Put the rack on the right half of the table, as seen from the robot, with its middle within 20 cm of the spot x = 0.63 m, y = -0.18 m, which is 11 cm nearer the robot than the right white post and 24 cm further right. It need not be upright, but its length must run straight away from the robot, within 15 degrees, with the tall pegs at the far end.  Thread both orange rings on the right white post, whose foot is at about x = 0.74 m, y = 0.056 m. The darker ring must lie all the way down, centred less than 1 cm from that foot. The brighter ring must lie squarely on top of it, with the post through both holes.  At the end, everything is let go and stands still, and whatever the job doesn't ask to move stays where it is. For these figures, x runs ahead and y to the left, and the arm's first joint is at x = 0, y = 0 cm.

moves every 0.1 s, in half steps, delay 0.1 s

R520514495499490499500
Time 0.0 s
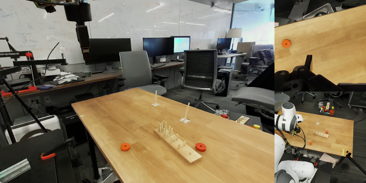C517 R454507376494598520462480590083e383417273

R539528489497480500500
R565542482496468498500
R583552479496460498500
R580550481496464498500
R584550483496462498500
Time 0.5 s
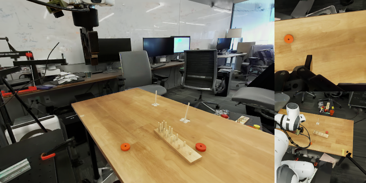C517 R461512373492598517450481584083e388415276

R587548486496460496500
R580542487496462496500
R584544486496460496500
R589546485496458496500
R583542484496462496500
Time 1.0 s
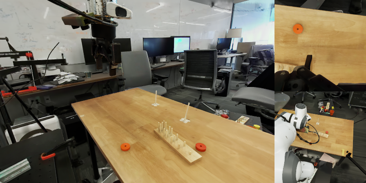C517 R473521369490599513432484571083e399411284

R587546483496460496500
R590548483496458496500
R584544486497462494500
R587548483497460494500
R592550482496458493500
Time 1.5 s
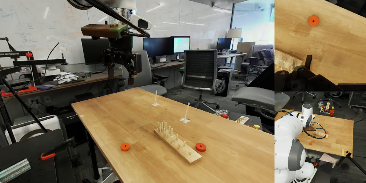C517 R485530366489599509417486553083e411410293

R584544483496462493500
R587546483497460494500
R590550481497458494500
R584544483497462494500
R587548480497460494500
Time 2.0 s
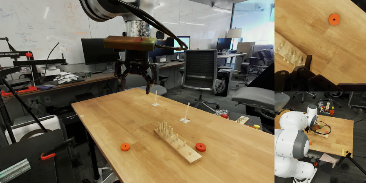C517 R498538363490599505406489533083e421411301

R590550481499458493500
R586546482499462493500
R589548479499460493500
R592550479498458491500
R586546482499462493500
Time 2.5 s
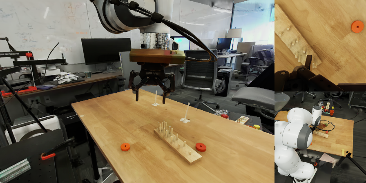C517 R511547359492600502401492510083e432414308

R589550482499460493500
R590554481499458493500
R584548483499460493500
R583558484499460493500
R581562489500458492500
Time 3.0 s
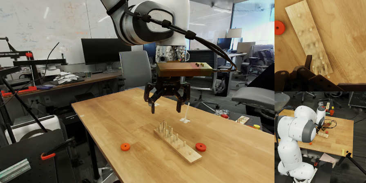C517 R523556356495600501401495487083e443419313

R571560492500462492500
R558560499500464494500
R545556505500468494500
R536550510500472494500
R531542510502476496500
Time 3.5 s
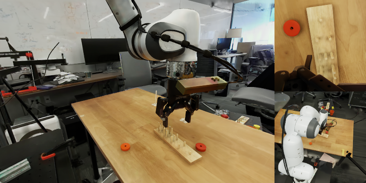C517 R532567354497600500406497467083e452425318

R524534508502482496500
R519526507502486496500
R517520507502488496500
R514518506502490496500
R512516508502490496500
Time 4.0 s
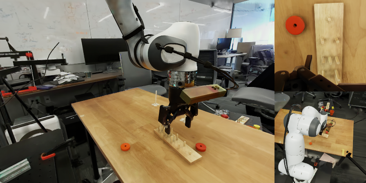C517 R534573356498600500409498459083e456429320

R511516506502490496500
R512514505502492496500
R513508502502494496500
R514504501
R514500501
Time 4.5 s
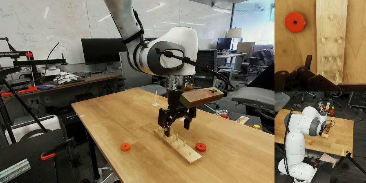C517 R533576357499600500410499457083e457430321

R513498499
R513498499
R513498499
R513498499
R513498499
R510498499
R507500499
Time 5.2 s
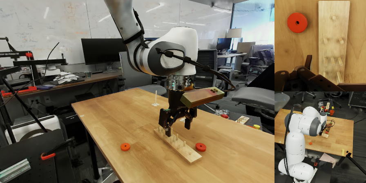C517 R534576357500600500410500456083e458430321

hold
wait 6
R495512515
R488524532
R487540539
R488548538
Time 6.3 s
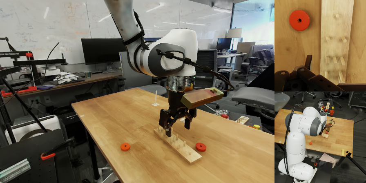C517 R534578359500600501411501454083e459431321

R491544529
R496540520499506501500
R498534513499508501500
R501526510497508500500
R500522508499508499500
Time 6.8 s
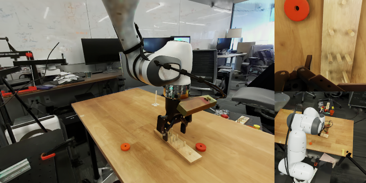C517 R533585363499600501412500453083e462436324

R500520508499506499500
R498518507499506499500
R497516506500506500500
R498514504500506500500
R498514504500506500500
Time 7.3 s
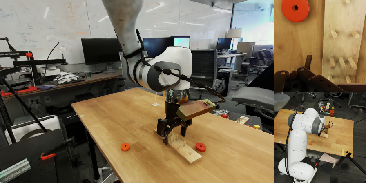C517 R533589363500600501412500453083e464438326

R498512504500506500500
R498508504500506500500
R498504504500506500500
R498502504500506500500
R498500504500506500500
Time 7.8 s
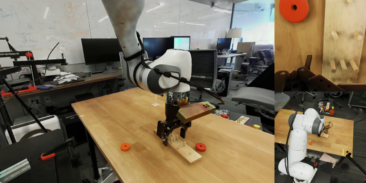C517 R533591363500600501412500453083e465440326

hold
hold
hold
hold
hold
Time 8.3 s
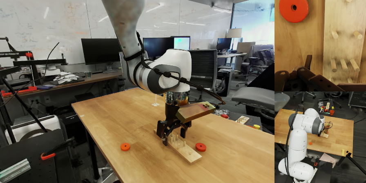C517 R533591363500600501411500455083e465440326

hold
hold
hold
hold
R500500497500500500460
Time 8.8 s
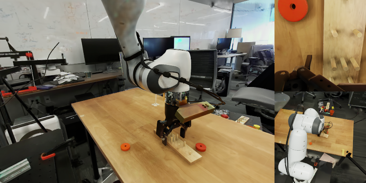C517 R533591364500600501410500456083e465440326

R500500497500500500460
R500500497500500500460
R500500497500500500460
R500500497500500500460
R500500497500500500460
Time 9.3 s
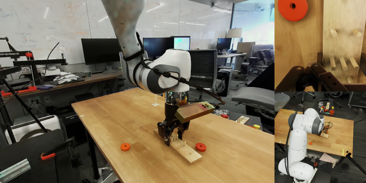C517 R533591364500600501410500456054e465440326

R500500497500500500460
R502478496500504500460
R503456494500506500490
R514440485500520500490
R520428477499534501490
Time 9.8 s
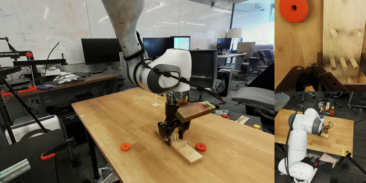C517 R534590364500600501409501457054e464439326

R526428466497544503490
R529436458498548504490
R534450454498550504490
R536462451500552506490
R536472451500552506490
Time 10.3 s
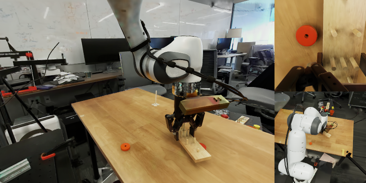C517 R542581357503600501401503484054e462436324

R539478451500552506490
R541484453500552506490
R545490454501552507490
R548494454501552507490
R549498453501552507490
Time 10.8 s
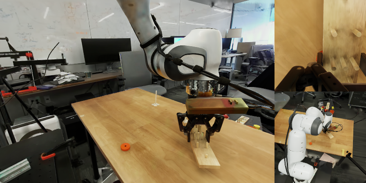C517 R550578348503600501402503517054e464436323

R552500453500552506490
R552502453500552506490
R552502453501552507490
R552504456501554507490
R552510456501554507490
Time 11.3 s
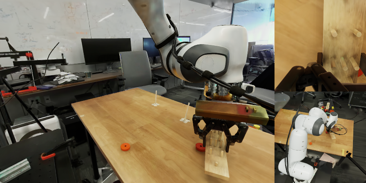C517 R560578339503600500413503548054e468440322

R552514456501552507490
R549524459501552507490
R544530463501550507490
R533526473500536506490
R524530481501532504490
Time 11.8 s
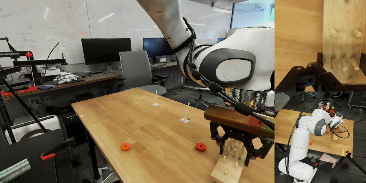C517 R569582330503600500433502574054e472446322

R515530489503528506490
R512526492503524506490
R509524492501516504490
R506520495501510504490
R504518496501506504490
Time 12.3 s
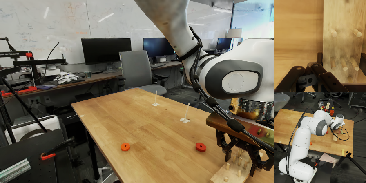C517 R572587328502600499444502583054e476452323

R503516497
R503516497
R501514499
R501512499
R503508500
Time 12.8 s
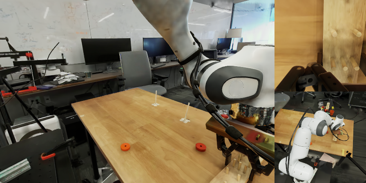C517 R572590328502600499446502584054e477454323

R503504500
R503504500
R503504500
R503504500
R503504500
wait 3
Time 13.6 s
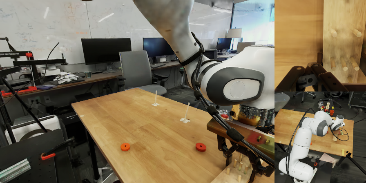C517 R573591328502600500446501584054e477454323

R496504501
R496502501
R496502501
R496502501500498503517
R496502501500498503517
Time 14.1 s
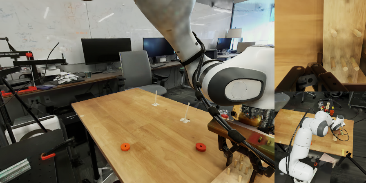C517 R573591328501600500446500584054e478455322

R496502501500498503517
R496500501499498501512
R496476501
R496454501
R490422507501502499500
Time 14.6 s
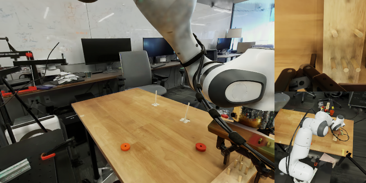C517 R573592328501600500446500584071e478455322

R480394510503504497500
R453380529506510489500
R425378546509514483500
R402406562511514479500
R390434567511512479500
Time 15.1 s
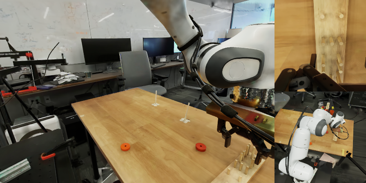C517 R574578334508600504450500587071e473447322

R398460554508510482500
R404478549508508482500
R414486542508508482500
R426486532507506483500
R436490528505506485500
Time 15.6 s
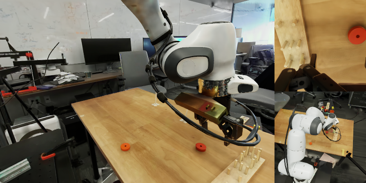C517 R561574347519598510456499590071e463437324

R445492523505506488500
R451492520503506489500
R458492516503504489500
R467492508502504490500
R474494502502504490500
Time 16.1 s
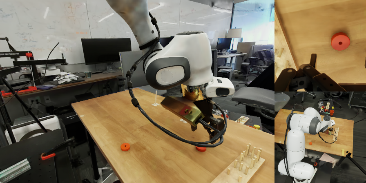C517 R555577353525596512459499591071e461436325

R482498498500504492500
R485502495500504492500
R488506495500504492500
R489508494499504493500
R490504492500502494500
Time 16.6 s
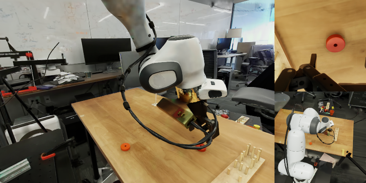C517 R554578354528595513462499592071e462436326

R492498491
R492494491
R493490490
R492490491
R490490492497498494500
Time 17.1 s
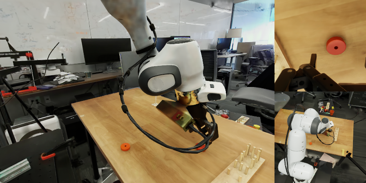C517 R554580354529595513463498593071e463437325

R492490494496498496500
R490490492
R490490492
R490490492
R490490492
R490490492
R490492492
R489492494
R492492494
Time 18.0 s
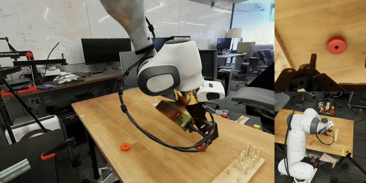C517 R553579354530595512463500593071e462437326

R493490495
R495490494
R496490496
R494490497
R494490497
R494490497
R494490497
R494490497
R494490497
R494492497
R496494498
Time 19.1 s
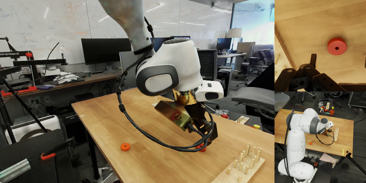C517 R553579353530595512463501593071e462437326

hold
R504516502500498500484
R510532505500498500484
R510534505500498500487
R514542506
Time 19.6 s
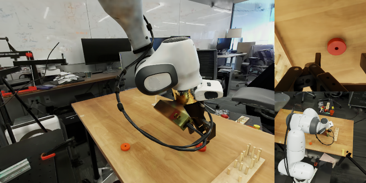C517 R552579353530595512463500593057e461436326

R518546508
R521544508
R525542510
R525540510
R525538510
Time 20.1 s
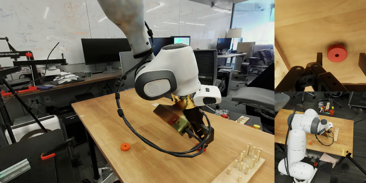C517 R552583353530595511463501593055e464439327

R524536508
R524536508
R524534508
R521532508
R521528508
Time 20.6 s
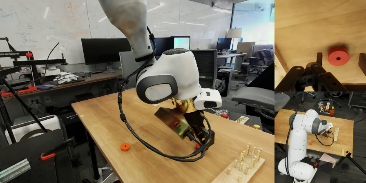C517 R553586353530595511463501593055e466441327

R518524508
R518522508
R518520508
R517520507
R517520507
R517520507
R517520507
R517520507
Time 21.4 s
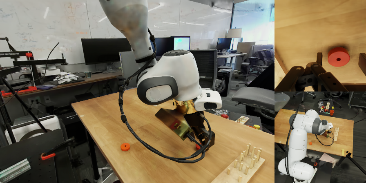C517 R553587354530595511463501593055e466442327

R515518505
R513514502
R508508500
hold
hold
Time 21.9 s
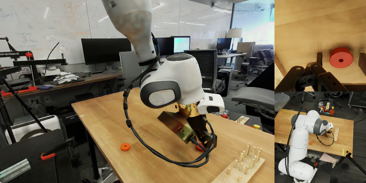C517 R556590354530595512462500593055e469445327

R496496501
R496494501
R494494500
R494494500
R494494500
R494494500
R496494498
R496494498
R496494498
R496494498
R496494498
R496496498500500500460
R494494500500500500460
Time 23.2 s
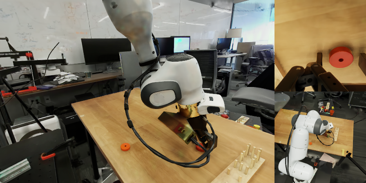C517 R556590355531594512462500592054e469445327

R494496500500500500460
R494496500500500500460
R493496498500500500464
R493496498500500500464
R493496498501500501464
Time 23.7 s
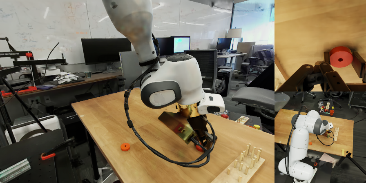C517 R556590355531594512462500592035e469445327

R493496498
R493496498
R494496497
R493496498
R493496498
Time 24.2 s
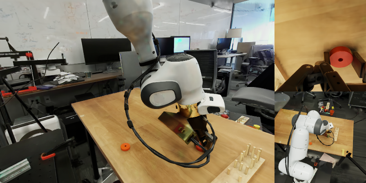C517 R556590355531594513462500593035e469445327

R493496498
R493496498
R493496498
R493496498
R493496498
R493496498
R496496498
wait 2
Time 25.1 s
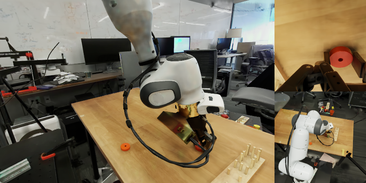C517 R555589354530594513462500593035e469444326

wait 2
R500476500
R501454501
R501418513503502497490
R499394525504504496490
R494386559507502496490
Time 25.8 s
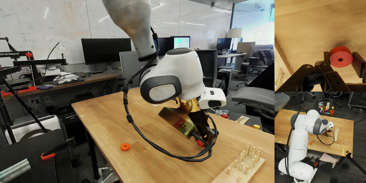C517 R557583355533594513461500592035e466441326

R491388586510500496490
R491416600510498496490
R493442600509498498490
R498466593507498499490
R507478591507498499490
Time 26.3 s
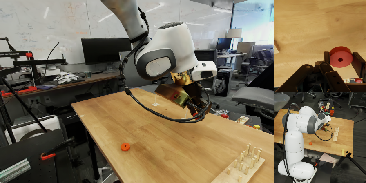C517 R557564371537591520458497591035e457433327

R515482594506498497490
R518484592506500497490
R519488599506500497490
R521494597506500497490
R521500583506500497490
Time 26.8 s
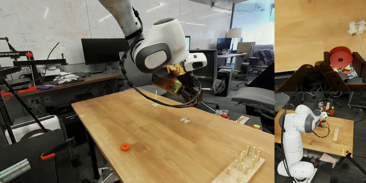C517 R556558386540588526454495589035e454433331

R523504573
R524508562504502499490
R523508558
R520508552
R516512542
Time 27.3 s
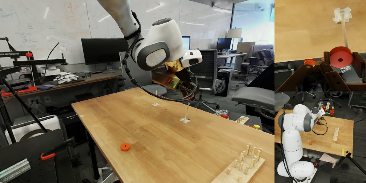C517 R558556397541586529452493587035e454435334

R514512536501504501490
R514512533
R514512533
R514512533501502501490
R514512536
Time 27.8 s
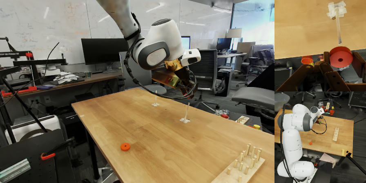C517 R558555401542586530452493587035e453436336

R514512533
R511514530
R510514523
R510516520
R510516518
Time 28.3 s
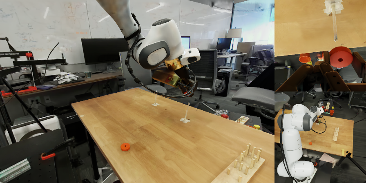C517 R559554403542585531451493587035e454437337

R509516516
R509516516
R509516516
R509516516
R509516516
R508514515
R508512512
R505506506
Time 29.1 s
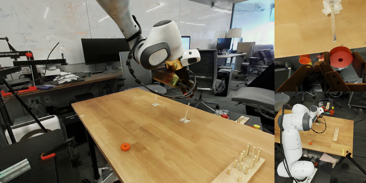C517 R560556405541586530452492587035e454438338

R503502503
hold
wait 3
R500506497
R502512496
R503516497
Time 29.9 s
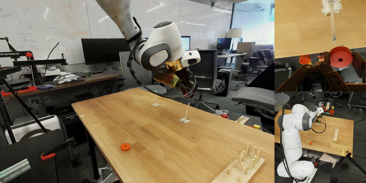C517 R560556406541586530452492588035e454439339

R504520499
R507520502
R508520503
R508520503
R510520505
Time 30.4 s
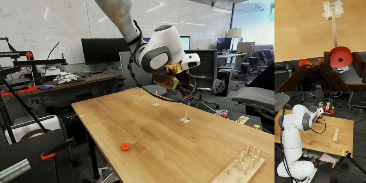C517 R560560405540587529452493588035e455441340

R510518505
R510518505
R510518505504500496490
R511518506504500496490
R512518505503500494490
